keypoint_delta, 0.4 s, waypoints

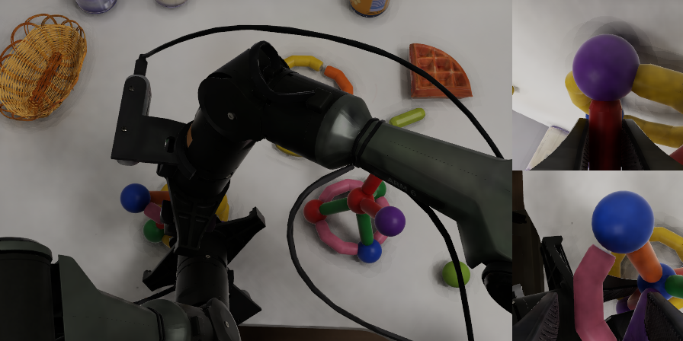R -91 640 201, -36 92 -14, 6 17 98, 49. L -73 754 220, -6 66 75, -85 36 -39, 17. Camera 805, -1 93 36, 100 1 0

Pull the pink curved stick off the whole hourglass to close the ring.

R495504495499497492497501500 L500500500511495505489505495
